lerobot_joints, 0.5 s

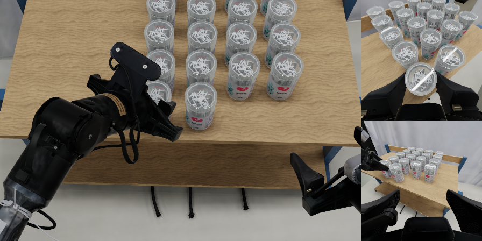R joints 21 47 -60 -2 43 2, 248 -203 403, 85 31 -42, 34 -94 0, 98. L joints -31 94 -98 -7 55 8, 372 44 350, 56 -44 -71, -62 -79 0, 50. Camera 5 20 989, 45 -2 -89, -5 -100 0
{"right_j1.pos": 20.9, "right_j2.pos": 46.9, "right_j3.pos": -59.9, "right_j4.pos": -1.8, "right_j5.pos": 42.5, "right_j6.pos": 2.5, "right_grip.pos": 98, "left_j1.pos": -31.0, "left_j2.pos": 93.6, "left_j3.pos": -98.0, "left_j4.pos": -6.7, "left_j5.pos": 55.0, "left_j6.pos": 8.0, "left_grip.pos": 50}

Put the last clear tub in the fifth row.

{"right_j1.pos": 20.9, "right_j2.pos": 46.9, "right_j3.pos": -59.9, "right_j4.pos": -1.8, "right_j5.pos": 42.5, "right_j6.pos": 2.5, "right_grip.pos": 98, "left_j1.pos": -30.8, "left_j2.pos": 92.7, "left_j3.pos": -99.1, "left_j4.pos": -7.0, "left_j5.pos": 57.2, "left_j6.pos": 7.9, "left_grip.pos": 61}
